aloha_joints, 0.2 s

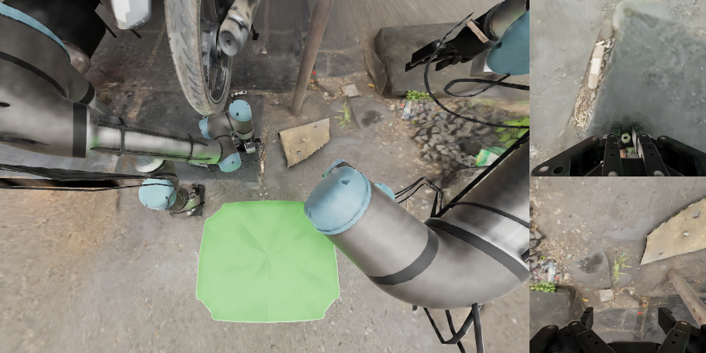R joints 46 -127 108 -93 -71 -42, 373 -468 413, 48 0 -88, -3 100 -2, 88. L joints 24 -84 134 -140 -90 -84, 283 104 14, 0 0 -100, -31 95 0, 21. Camera -110 6 744, 32 1 -95, 3 -100 -1
[0.420, -1.474, 2.334, -2.437, -1.575, -1.462, 0.24, 0.802, -2.210, 1.890, -1.630, -1.234, -0.733, 1.00]

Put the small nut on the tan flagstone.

[0.420, -1.474, 2.333, -2.434, -1.574, -1.462, 0.23, 0.802, -2.210, 1.890, -1.630, -1.234, -0.733, 1.00]
